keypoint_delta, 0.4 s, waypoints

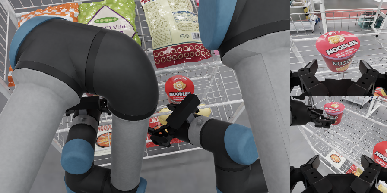R 42 748 307, -56 67 48, 65 -1 76, 85. L -171 812 417, -3 50 87, 100 0 3, 85. Camera 594, 0 89 45, 100 0 0

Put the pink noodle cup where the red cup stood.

R500500500497499497503500504 L497524542496501498505500499
